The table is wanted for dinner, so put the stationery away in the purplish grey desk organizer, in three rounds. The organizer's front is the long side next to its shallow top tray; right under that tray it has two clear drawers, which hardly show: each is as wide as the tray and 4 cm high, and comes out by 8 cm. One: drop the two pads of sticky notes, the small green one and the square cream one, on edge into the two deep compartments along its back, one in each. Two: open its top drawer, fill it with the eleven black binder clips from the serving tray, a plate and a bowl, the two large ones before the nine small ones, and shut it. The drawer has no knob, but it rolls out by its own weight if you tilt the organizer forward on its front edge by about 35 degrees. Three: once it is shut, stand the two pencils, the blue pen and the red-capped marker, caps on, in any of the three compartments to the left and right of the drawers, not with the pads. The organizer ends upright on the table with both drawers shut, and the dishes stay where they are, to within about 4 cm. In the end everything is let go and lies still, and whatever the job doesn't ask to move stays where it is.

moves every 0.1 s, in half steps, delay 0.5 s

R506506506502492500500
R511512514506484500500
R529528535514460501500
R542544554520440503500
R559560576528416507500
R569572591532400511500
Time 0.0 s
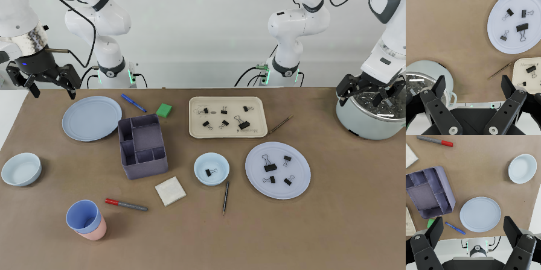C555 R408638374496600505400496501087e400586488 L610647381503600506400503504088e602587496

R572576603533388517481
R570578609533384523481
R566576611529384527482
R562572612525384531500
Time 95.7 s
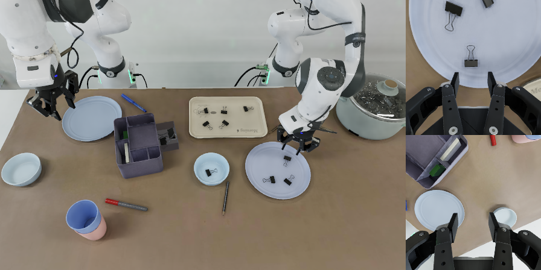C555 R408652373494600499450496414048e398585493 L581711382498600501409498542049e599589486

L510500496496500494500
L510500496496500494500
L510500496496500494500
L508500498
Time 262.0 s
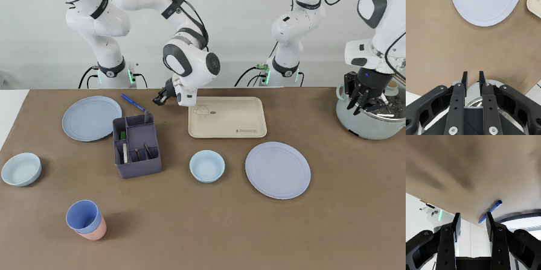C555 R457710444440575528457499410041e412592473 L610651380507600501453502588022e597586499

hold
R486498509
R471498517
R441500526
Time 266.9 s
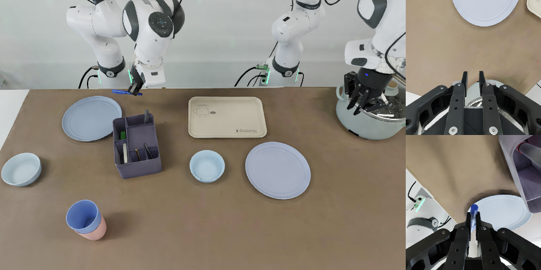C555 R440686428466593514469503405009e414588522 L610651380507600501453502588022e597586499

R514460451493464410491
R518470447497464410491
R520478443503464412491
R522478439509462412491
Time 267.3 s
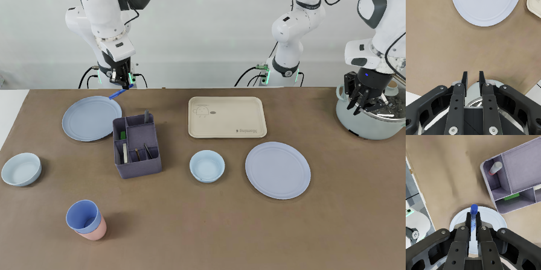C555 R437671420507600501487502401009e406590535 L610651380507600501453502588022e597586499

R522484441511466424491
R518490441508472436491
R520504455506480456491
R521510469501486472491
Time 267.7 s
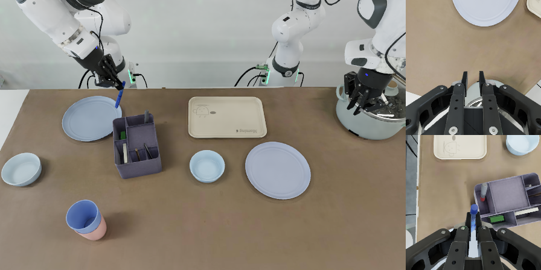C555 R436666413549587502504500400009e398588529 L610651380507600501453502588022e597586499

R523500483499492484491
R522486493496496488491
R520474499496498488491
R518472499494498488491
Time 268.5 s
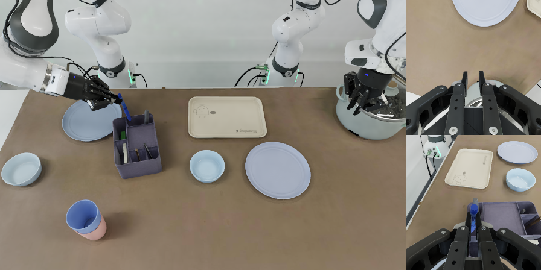C555 R437670403577561519522503402009e394584501 L610651380507600501453502588022e597586499

R510576498498500494491
R510584496498502494491
R510586494
R510584494
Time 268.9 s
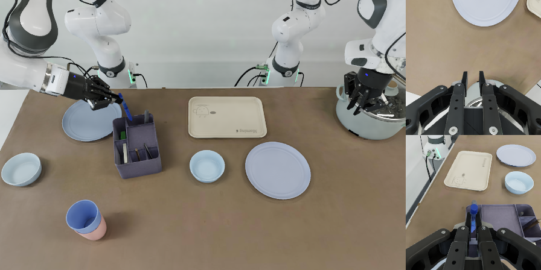C555 R437670403578560519522502403009e394584501 L610651380507600501453502588022e597586499

R510566494
R508552496
R508530496
R508514496494502496491
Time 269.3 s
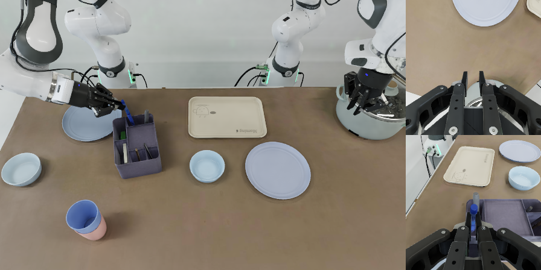C555 R437680404578559520523502403009e394584496 L610651380507600501453502588022e597586499

R508504496494502496491
R508500496494502496491
R508500496
R508500496
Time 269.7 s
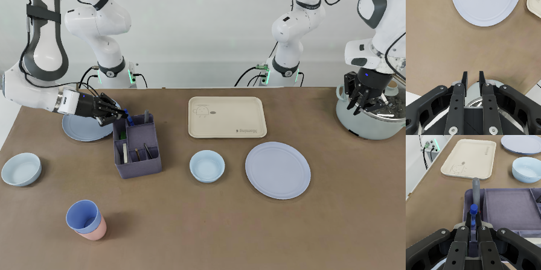C555 R438690404579558520523503403009e395585491 L610651380507600501453502588022e597586499

R508502498
R506502500
hold
hold
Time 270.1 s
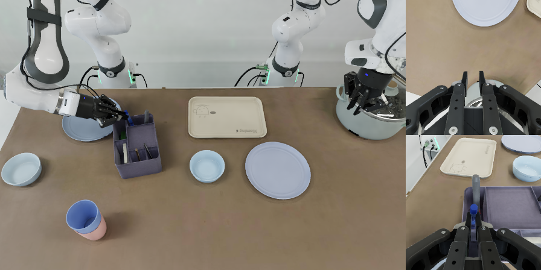C555 R438691404579558520523502403009e395585490 L610651380507600501453502588022e597586499

hold
hold
hold
hold
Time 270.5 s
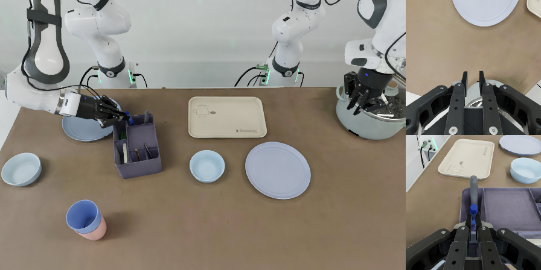C555 R439691403580557519523500403009e395585490 L610651380507600501453502588022e597586499

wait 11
R500500502502500502517
R500500502502500502517
R500500502502500502517
R500500502502500502507
R492486502
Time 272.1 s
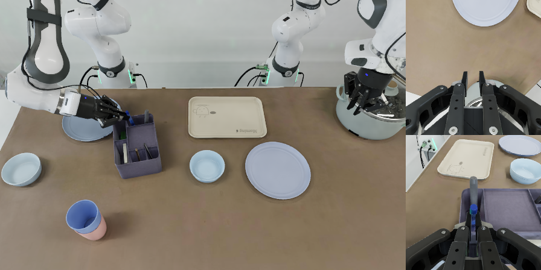C555 R439691403580557518523500403008e395585490 L610651380507600501453502588022e597586499

R486474499
R472442497
R456414494
R440388492502498502514
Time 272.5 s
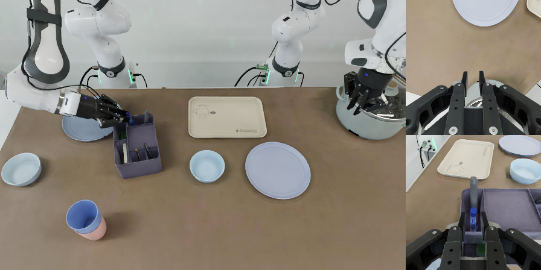C555 R439691403580557518523499403025e395585490 L610651380507600501453502588022e597586499

R430372489504498502514
R432384489504498502514
R438400492
R452434494506496504500
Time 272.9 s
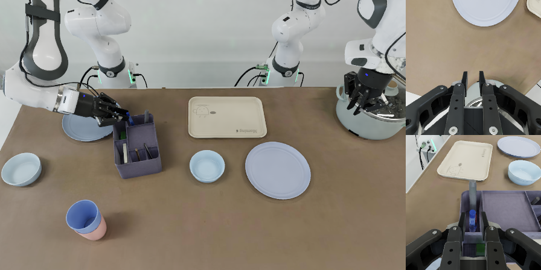C555 R438687403580557517522499402025e395585492 L610651380507600501453502588022e597586499

R464458497506496504500
R476482497506496504500
R482494499506496504500
R484500501508496504500
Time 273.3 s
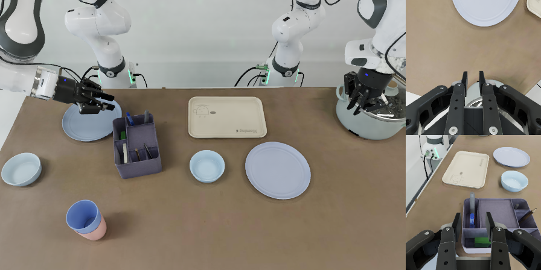C555 R430670401581556516521498402039e393584499 L610651380507600501453502588022e597586499

R484502501508496504500
R484502501508496504500
R486502497506498504500
R490504494
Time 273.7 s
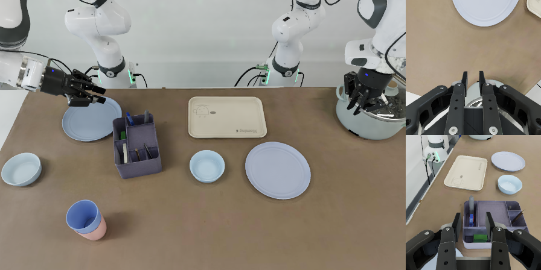C555 R427662400581556516521497402039e392584500 L610651380507600501453502588022e597586499

R496506494
R500508494
R500506496
hold
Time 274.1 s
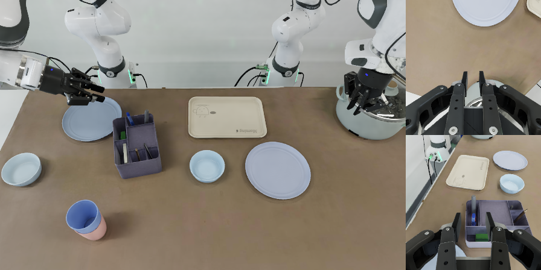C555 R426662401580557517522499402039e392584500 L610651380507600501453502588022e597586499

hold
R502496502
R502496502
R502498504
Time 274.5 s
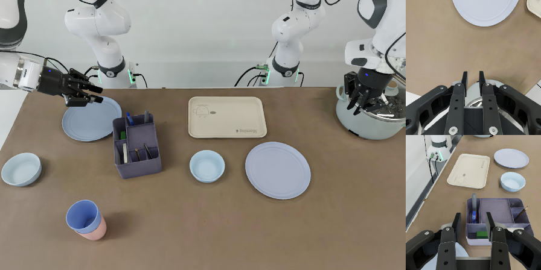C555 R425662400580558519522501402039e392584499 L610651380507600501453502588022e597586499

R502498504
R502498504
R502498504
R502498504
R502498504
R502498504
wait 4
R500502502
hold
hold
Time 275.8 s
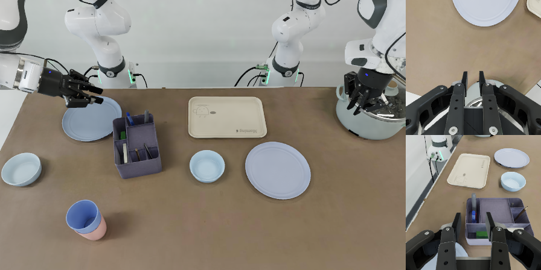C555 R425662400579558519523501403039e392584498 L610651380507600501453502588022e597586499

hold
hold
hold
hold
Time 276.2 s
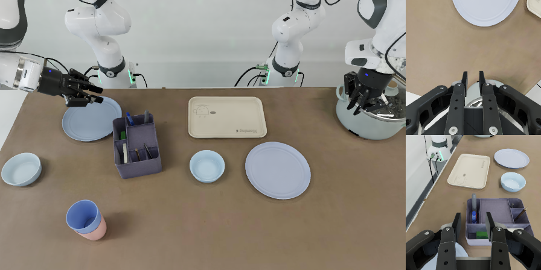C555 R425662400580558519523501403039e392584498 L610651380507600501453502588022e597586499

hold
hold
hold
hold
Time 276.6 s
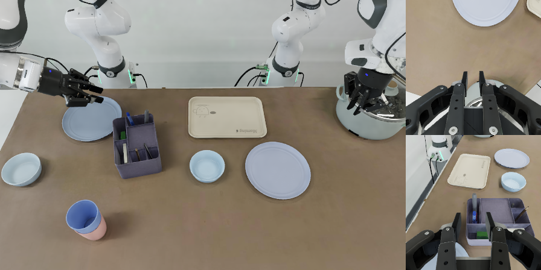C555 R425662400580557519523501403039e392584498 L610651380507600501453502588022e597586499

hold
hold
hold
hold
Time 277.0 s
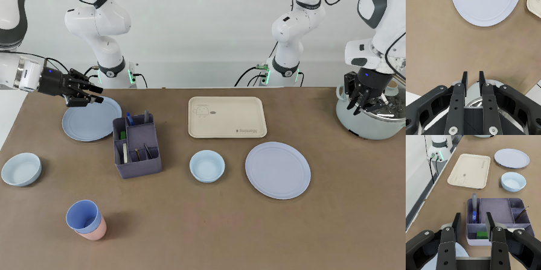C555 R425662400580557519523501403039e392584498 L610651380507600501453502588022e597586499

hold
hold
hold
hold
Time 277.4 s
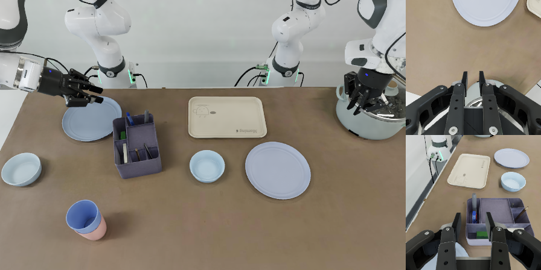C555 R425662400580558519522501403039e392584498 L610651380507600501453502588022e597586499

done
